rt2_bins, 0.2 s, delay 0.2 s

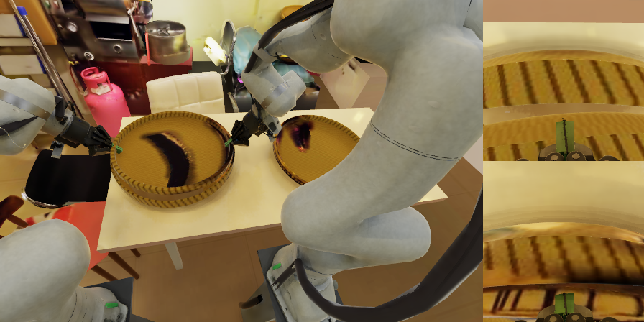R 464 -164 87, 0 60 -80, -100 0 0, 0. L 486 236 88, 1 -62 -78, 100 2 -1, 0. Camera -107 -3 713, 60 -23 -77, -23 -97 11

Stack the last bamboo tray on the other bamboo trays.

0 127 123 128 127 128 128 255 128 133 128 128 127 128 254
